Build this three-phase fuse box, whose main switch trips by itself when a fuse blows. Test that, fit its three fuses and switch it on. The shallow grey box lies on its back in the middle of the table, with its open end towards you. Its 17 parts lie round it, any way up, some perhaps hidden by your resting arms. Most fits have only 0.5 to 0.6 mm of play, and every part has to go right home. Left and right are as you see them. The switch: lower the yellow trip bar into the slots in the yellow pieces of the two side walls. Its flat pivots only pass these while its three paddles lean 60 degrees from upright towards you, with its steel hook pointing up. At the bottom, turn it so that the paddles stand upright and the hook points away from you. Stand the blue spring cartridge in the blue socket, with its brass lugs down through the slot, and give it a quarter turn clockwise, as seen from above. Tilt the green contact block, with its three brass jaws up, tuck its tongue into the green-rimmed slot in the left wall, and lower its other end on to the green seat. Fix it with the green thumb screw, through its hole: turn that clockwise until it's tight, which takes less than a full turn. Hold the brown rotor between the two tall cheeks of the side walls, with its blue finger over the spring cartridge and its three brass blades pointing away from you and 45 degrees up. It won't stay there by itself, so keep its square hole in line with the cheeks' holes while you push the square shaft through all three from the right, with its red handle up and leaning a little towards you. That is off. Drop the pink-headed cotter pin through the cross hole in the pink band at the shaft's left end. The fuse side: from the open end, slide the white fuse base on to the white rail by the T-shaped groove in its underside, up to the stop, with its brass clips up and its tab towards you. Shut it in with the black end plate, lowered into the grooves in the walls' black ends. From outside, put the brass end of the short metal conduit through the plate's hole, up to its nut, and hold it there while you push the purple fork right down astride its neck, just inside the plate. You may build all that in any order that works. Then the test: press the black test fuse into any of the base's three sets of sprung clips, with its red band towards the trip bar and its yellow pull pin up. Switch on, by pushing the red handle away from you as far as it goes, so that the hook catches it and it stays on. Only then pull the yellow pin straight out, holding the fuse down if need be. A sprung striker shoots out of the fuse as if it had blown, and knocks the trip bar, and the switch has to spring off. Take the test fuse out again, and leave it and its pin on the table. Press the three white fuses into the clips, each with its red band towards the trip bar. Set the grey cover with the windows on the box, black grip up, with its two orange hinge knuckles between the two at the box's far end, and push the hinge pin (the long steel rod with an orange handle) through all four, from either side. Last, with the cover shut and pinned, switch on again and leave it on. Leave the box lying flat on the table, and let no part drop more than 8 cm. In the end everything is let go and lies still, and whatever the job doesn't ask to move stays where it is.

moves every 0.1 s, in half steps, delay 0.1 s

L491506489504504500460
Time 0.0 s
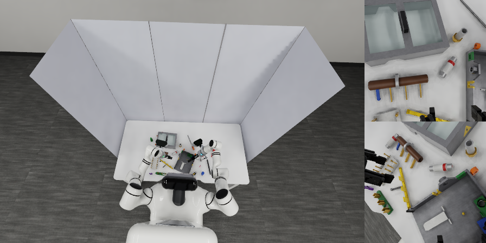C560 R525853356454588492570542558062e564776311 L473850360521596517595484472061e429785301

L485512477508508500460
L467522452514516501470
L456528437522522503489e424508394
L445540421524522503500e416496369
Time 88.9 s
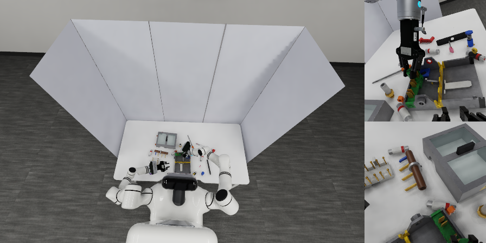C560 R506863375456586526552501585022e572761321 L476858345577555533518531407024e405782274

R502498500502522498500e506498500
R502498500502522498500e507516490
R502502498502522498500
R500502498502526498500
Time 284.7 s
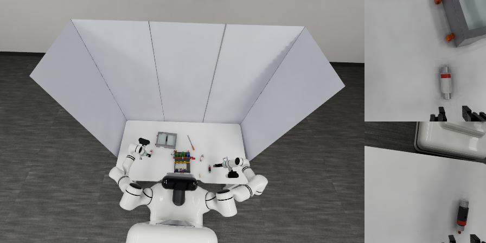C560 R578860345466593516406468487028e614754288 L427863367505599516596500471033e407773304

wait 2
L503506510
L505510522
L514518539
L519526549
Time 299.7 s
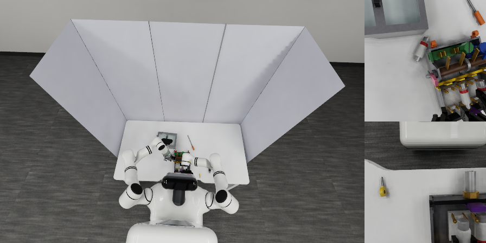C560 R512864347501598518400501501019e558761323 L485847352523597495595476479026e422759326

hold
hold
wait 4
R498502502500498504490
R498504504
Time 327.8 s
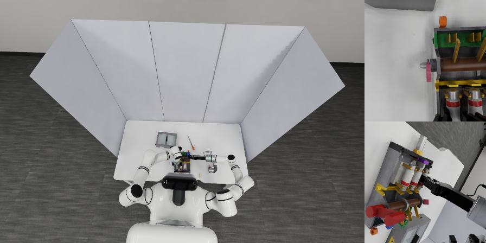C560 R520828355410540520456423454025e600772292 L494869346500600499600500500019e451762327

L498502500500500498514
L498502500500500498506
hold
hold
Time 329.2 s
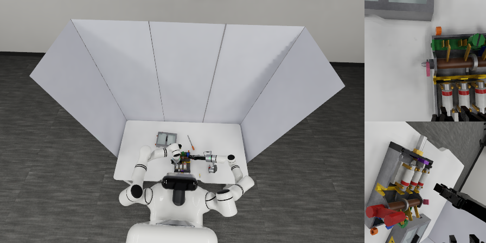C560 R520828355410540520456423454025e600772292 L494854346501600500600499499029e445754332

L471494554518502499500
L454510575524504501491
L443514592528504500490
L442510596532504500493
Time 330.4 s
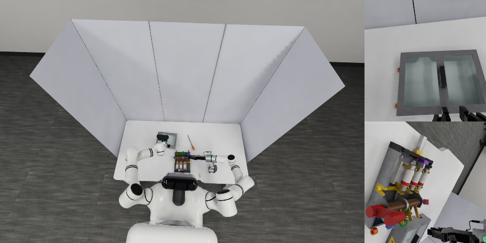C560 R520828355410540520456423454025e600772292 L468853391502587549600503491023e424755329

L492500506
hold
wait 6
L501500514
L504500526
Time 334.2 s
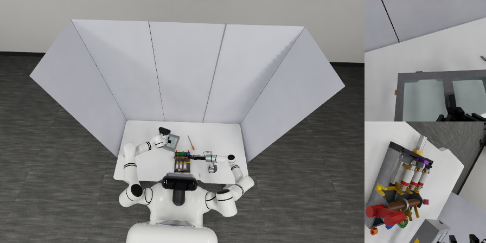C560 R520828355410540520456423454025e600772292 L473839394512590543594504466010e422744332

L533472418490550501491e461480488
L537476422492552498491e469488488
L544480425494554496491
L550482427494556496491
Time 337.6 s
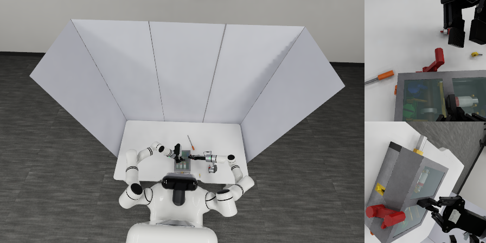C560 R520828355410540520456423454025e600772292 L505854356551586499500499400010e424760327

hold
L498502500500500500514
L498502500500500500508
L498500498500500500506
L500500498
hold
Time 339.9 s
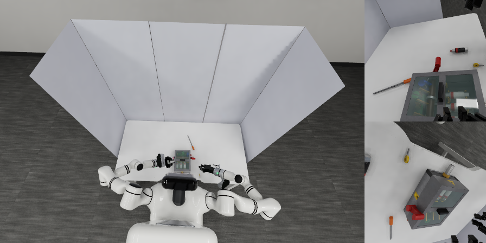C560 R540822335435564541426458448021e618750258 L487838347570566528517523404018e390759298

R463540554513506479500
R457548557513506479500
R456556569509510483500
R455562579505512484500
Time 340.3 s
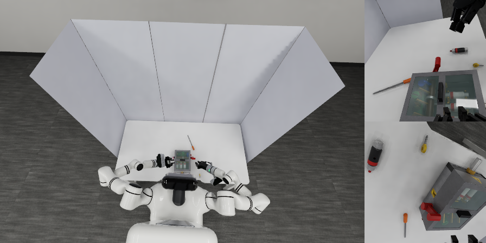C560 R534833346449570550416473452021e611765266 L487838347570566528517523404018e390759298

R463558590505512486500
R470552596503510490500e413566557
R488550601502508494500e430540564
R490548601500508498500
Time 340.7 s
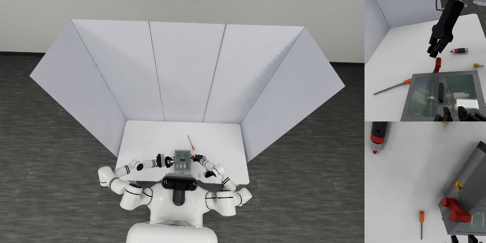C560 R531846365462574555410484459021e594781276 L488838348570566528517523404018e390759298

R500542602500508498500
R502536600502506498500
R503530586
R500524570500504500500
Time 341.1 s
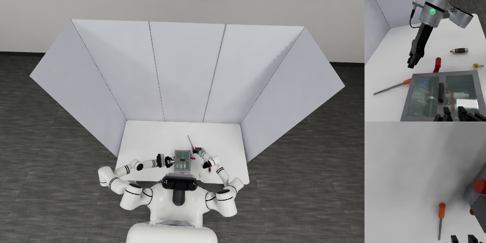C560 R533856385467575557408486464021e586782292 L488838347570566528517523404018e390759298

R501514550e468492540
R496506534e473496526
R493506512
R492500504
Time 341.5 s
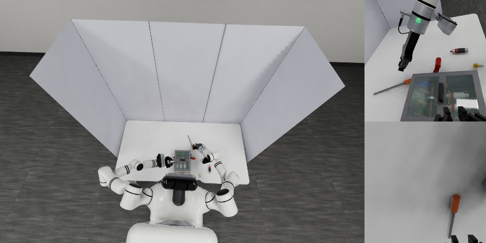C560 R534859394468575558407487466021e580780300 L488838347570566528517523404018e390759298

R496498500
hold
hold
hold
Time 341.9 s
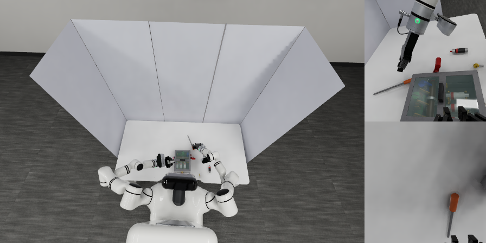C560 R533859395468575558407486466021e580780300 L488838347570566528517523404018e390759298

hold
R500516492500502498500
R501532484
R497548482
R495556486502500500500
R486544503
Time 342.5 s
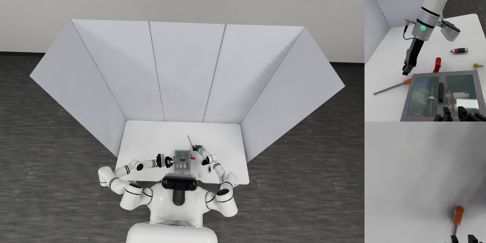C560 R534866392469575559407488466021e577781299 L488838347570566528517523404018e390759298

R481532517
R479516523
R483512519
R485510513
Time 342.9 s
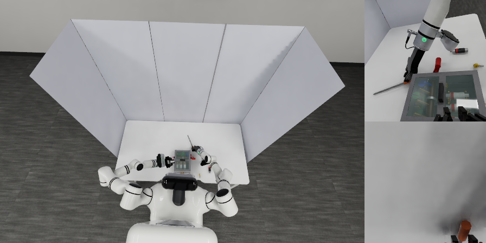C560 R532873394469575559407489466021e570780304 L488838347570566528517523404018e390759298

R487508511
R488508507
R488508505
R488504503498500502486
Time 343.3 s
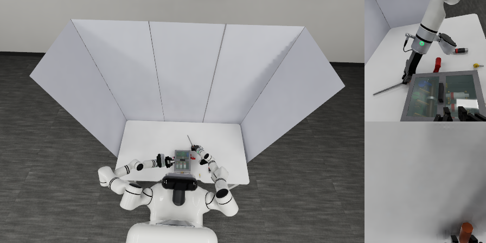C560 R532875397470575559407489466021e564779307 L488838347570566528517523404018e390759298

R488500501498500502486
R494498500500500502492
R498498500500500502493
R498498500500500500493
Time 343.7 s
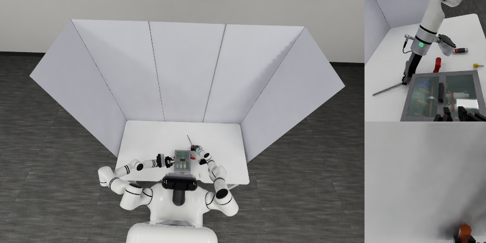C560 R530876397469575559407488466014e561778309 L488838347570566528517523404018e390759298

hold
hold
R504500502
hold
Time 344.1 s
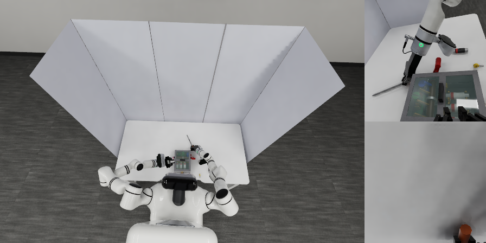C560 R530876397469575559407488466014e561778308 L488838347570566528517523404018e390759298

hold
hold
hold
hold
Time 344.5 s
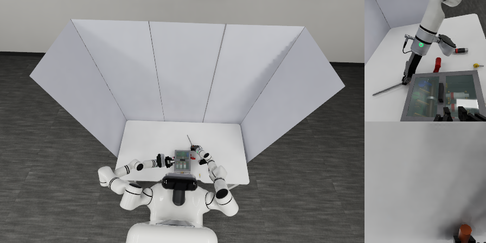C560 R530876397469575559407488467014e561778308 L488838347570566528517523404018e390759297

hold
R500488500 L492500494504492494517
R500476500 L481502489507486488517
R510460499 L469504478509480481511
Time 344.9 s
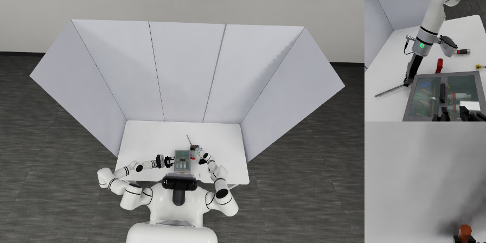C560 R529874397468575558407486467014e565778308 L487838347571563532519526405029e391761291

R514448503 L461502476511472475500
R510436497498498500490 L452506465508466465490
R505434490494502504490 L450502461510464459490
R492440474481512517490 L452502465508466459494
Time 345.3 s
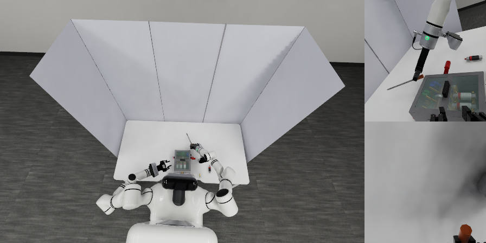C560 R528862396467575557407483468014e576777305 L478838342574544550538534414029e399774259

R478446459470516528490 L460502468510472463500
R465448448460518534490 L471500480508480473500
R462450442456518535490 L481500487505486480500
R458446440456514531490 L492498496503494490500
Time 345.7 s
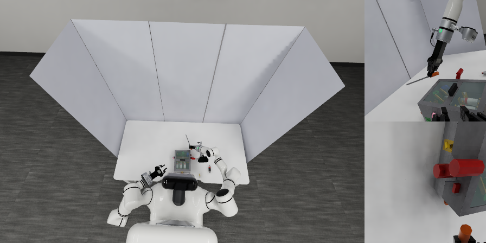C560 R522851386457579543410458487014e583775305 L471838336572524565559530425026e416781245

R458444436456510529490
R458442436453508525490
R458442434451506523490
R458438434453504521490e482482527
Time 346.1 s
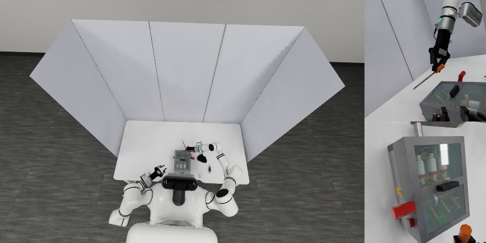C560 R513839372443580518421440512014e583770310 L470838336571522567561529426026e417781245

R460440432453502517490e477484525
R452446429451502515490
R448446429449502515490
R446458437453506511490
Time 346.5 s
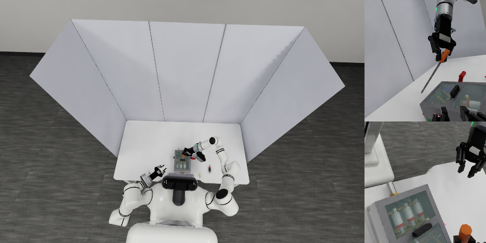C560 R505828358434575492429441537014e579766315 L470838336571522567561529426026e417781245

R444470443454508507490
R445496455462512502490
R446516467470516498490
R445546479478522493490
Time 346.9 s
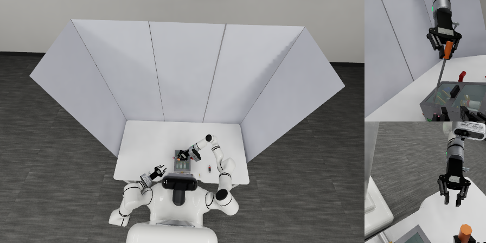C560 R495824348430568477435454560014e572765319 L470838336571522567561529426026e417781245

R443566491481528489490
R450566495485526491490
R458558497490522495490
R472542498492516496490
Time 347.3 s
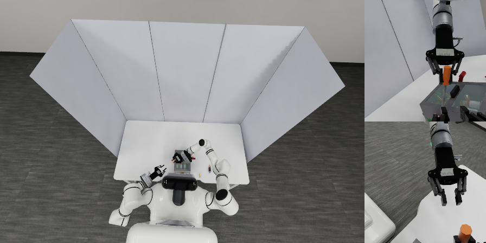C560 R485836347431570481445466577014e565769317 L470838336571522567561528426026e417781245

R480528495494510496490
R488512497
R492502496
hold
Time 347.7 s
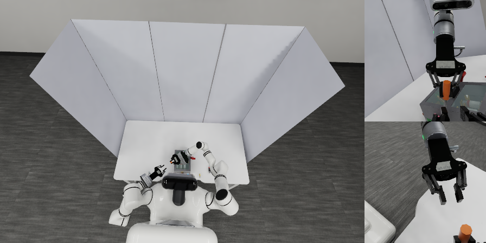C560 R482841347432571483450470581014e563771315 L470838336571522567561528426026e418781245

hold
L508492504
L518484507502496500500
L537476510
L547470515502496502500
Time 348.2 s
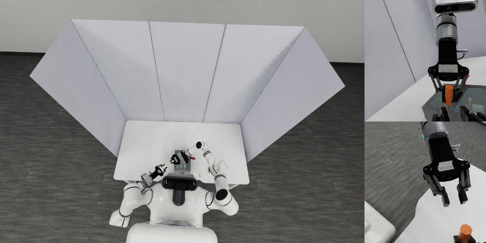C560 R482841347432571483450470581014e562771315 L472836337570521568562529427026e419781244

L546480525
L540498528
L530504524
L525502519
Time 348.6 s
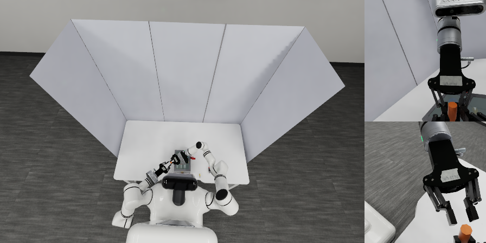C560 R482841347432571483450470581014e562771315 L480833343568521570563530429026e422782243

L519504513
L515504509
L510504503500500500480
L506502500500500500480
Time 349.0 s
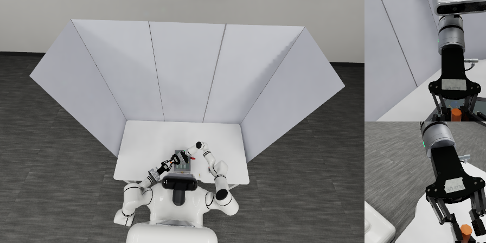C560 R482841347431571483450470581014e562771315 L483834345569521570564530429021e423784246

L504502498500500500490e490498503
L502500498500500500493e488498503
L500500498500500500493
L500500498500500500493
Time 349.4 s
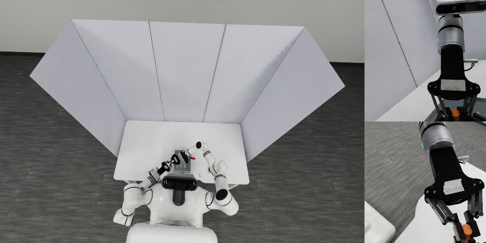C560 R482841347432571483449470581014e562771315 L484834345568521570564530429014e423784246

hold
hold
hold
hold
R500500502500500500514
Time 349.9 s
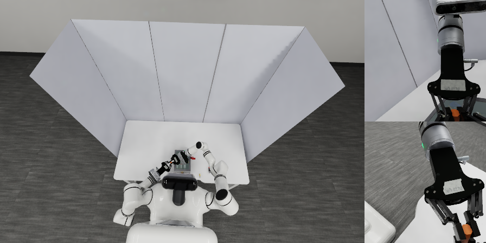C560 R482841347432571483449470581014e562771315 L484834345568521570564530429014e423784246

R500500502500500500508
R500500502502500500505
hold
R504502500
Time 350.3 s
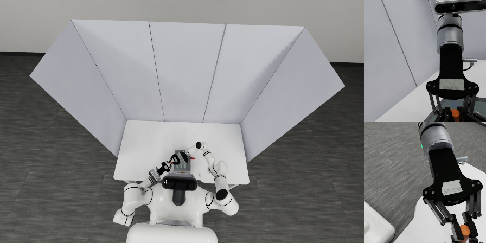C560 R481841347431571484450470581022e562771315 L484834345568521570564530429014e423784246

hold
R512492501
R522480505
R539464510
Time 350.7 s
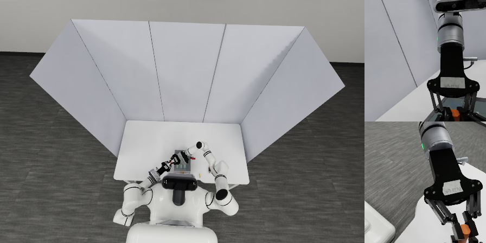C560 R483840347432571483449470581022e564771315 L484834345568521570564530429014e423784246

R549452513
R549452519502502502500
R545456519504500502500
R527470520516496505500 L496504502509504511490e486498505
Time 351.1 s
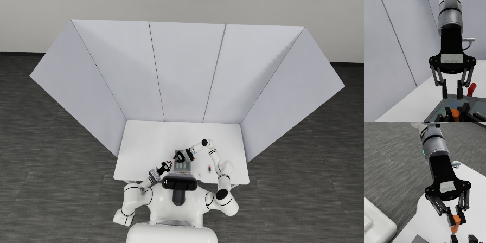C560 R491831349431571484449469581022e571770315 L484834345568521570564530429014e422784246

R510482525529494510500 L490508503515506521490e484496505
R494502534543490513500 L480518505524510539490
R485512545555488515500 L474522506533514554490
R487516547563488514500 L466526508540518564490
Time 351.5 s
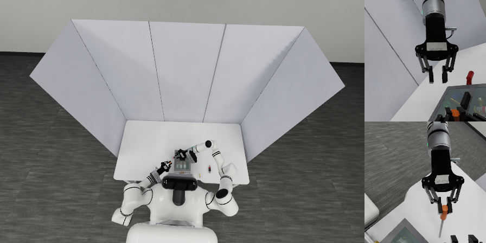C560 R493829356427568497447445565022e576772311 L481836346568525569550553432014e420783246

R493516551569488512500 L464530508544522571490
R503518554569492508500 L463534514544526573490
R507516556568494504500 L463532516542530572490
R511512555566496500500 L463530522542532570490
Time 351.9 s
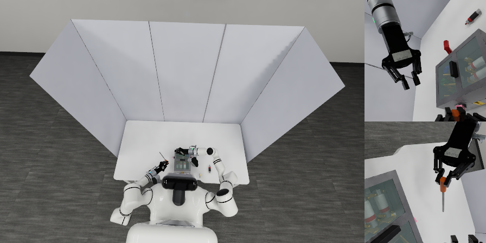C560 R492832368421557523447418521022e577781300 L474843347564537567500587451014e418783247

R511510553562498498500 L465528524542534570490
R507508544550500499500 L468528528540536570490
R504506534540502498500 L468528530540540570490
R499502522528502498500e496504492 L470528532538544568490e486506537
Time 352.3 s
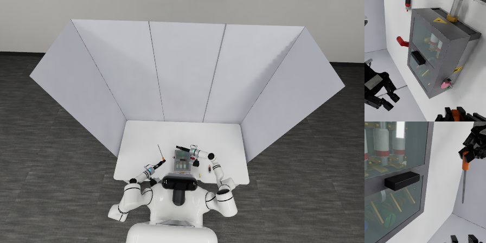C560 R495834379422545544443420481022e574786293 L467849352559549564445583487014e414783252

R499500514516502499500e504500500 L470532532536544566490e488506539
R507498512508502500500 L468530536536546566490
R506498506 L468528536534548564490
L464526538532550564490
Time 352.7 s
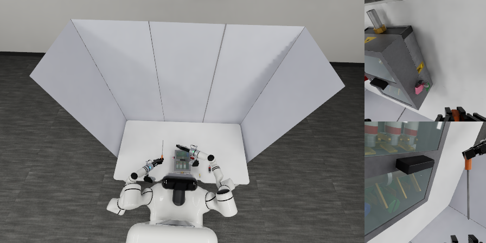C560 R495835381423541549442423473022e573786292 L461855359553560560416544531014e409783261

L462526538530550562490
Re514492507 L461524544530554560490
Re519492509 L459522545528556558490
R506496508 L457518549525554555490
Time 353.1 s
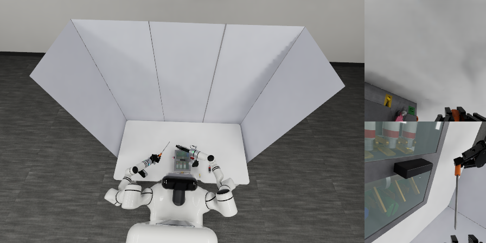C560 R495835381423540549443422473022e574786292 L454861367546570555427495568014e404781274

L455518551523554553490
R496500498 L457516551519554549490
L461514550517552547490
L475512544514544537490
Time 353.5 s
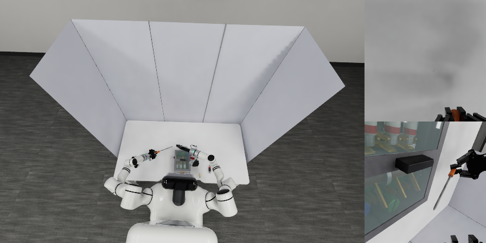C560 R495834382423540549443423473022e575785293 L445865376539578549470460587014e401776289

Re515492509 L488514537512536529490
Re517490509 L511518523505522518490
R506498504 L535520512503512510490
L536516506502508504490
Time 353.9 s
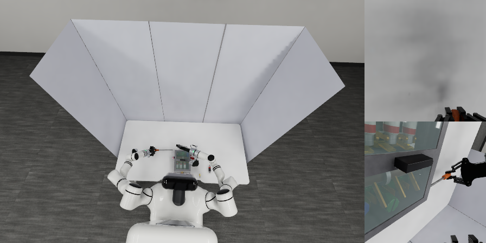C560 R495834382423540549443423473022e577784294 L444868383535581546498451587014e404775298

R498502498 L530512502
L514506503
L506502502
hold
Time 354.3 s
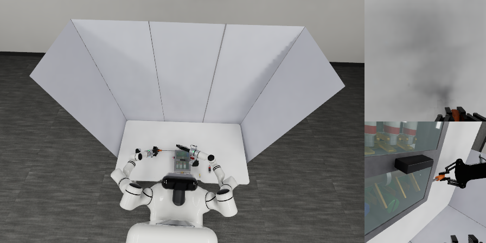C560 R495834382423540549443423473022e577784294 L450870383536581546501451587014e407776300

hold
hold
L502502500
L504502500500498502490
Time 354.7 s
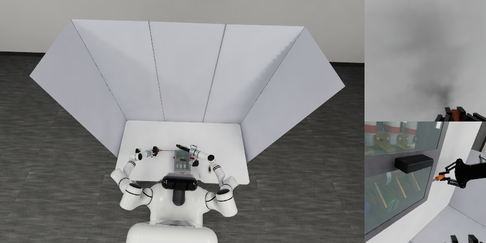C560 R495834382423540549443423473022e577784294 L449870383535581546501451587014e407776300

L512502497
L516498499
L516498501
L516498501
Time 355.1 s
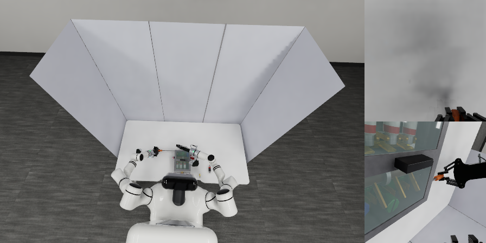C560 R495834382423540549443423473022e577784294 L451871383534582546501451587014e408776300

L518500501
L516500501
L514498501
L514498499
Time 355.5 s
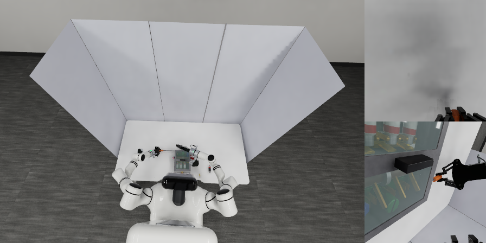C560 R495834382423540549443423473022e577784294 L454871383534582546501451587014e409777301

L510498499
L506500500
hold
hold
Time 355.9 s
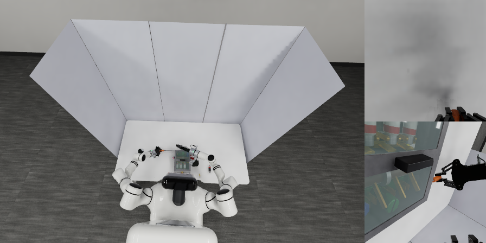C560 R495834382423540549443423473022e577784294 L455870383534582546501451587014e409777301

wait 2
L506500500502498500490
L512500499
L532498500
L546498499
L558498501
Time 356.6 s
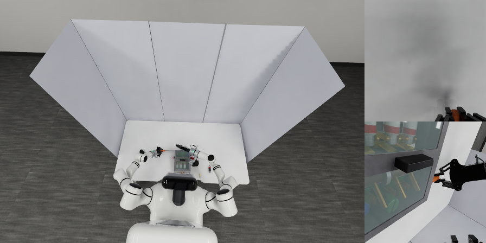C560 R495834382423540549443423473022e577784294 L459871382534582547499450587014e411779300

L556498501
L554498501
L552498501
L540498500
